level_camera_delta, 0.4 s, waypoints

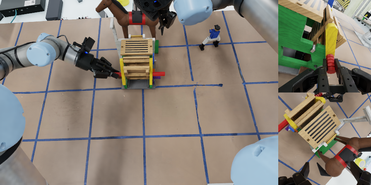R 20 507 526, -22 94 26, -71 -34 62, 87. L -137 678 390, 86 45 -23, -1 -44 -90, 20. Camera 791, -5 91 40, 100 5 0

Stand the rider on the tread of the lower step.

R500500500500500500501 L500506486500500500480
